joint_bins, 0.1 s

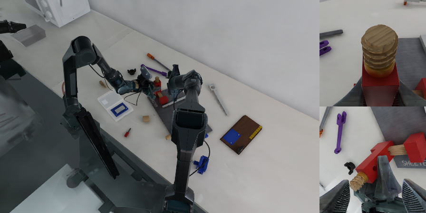R joints 32 119 -90 47 43 48, 379 64 148, 16 66 -74, -64 -50 -58, 59. L joints -20 109 -31 -6 -43 2, 384 143 65, 82 -29 -50, -33 -94 1, 24. Camera -153 -356 907, 44 39 -81, 67 -75 0

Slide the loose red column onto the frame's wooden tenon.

128 128 128 128 128 128 153 126 128 128 126 128 129 0
